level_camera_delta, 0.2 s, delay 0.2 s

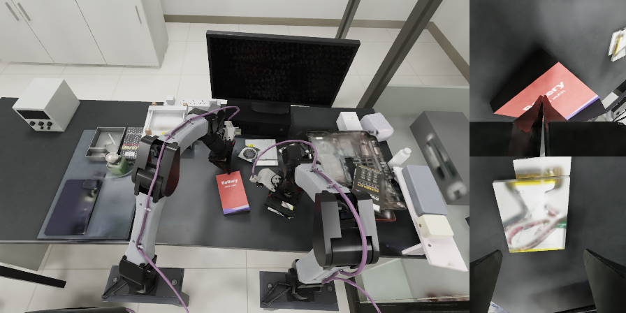R 199 803 344, -10 99 9, 42 -4 91, 87. L -16 780 467, 53 84 -14, 75 -53 -40, 0. Camera 834, 1 83 56, 100 -1 0

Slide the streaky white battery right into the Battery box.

R500519492491500499501 L500500500
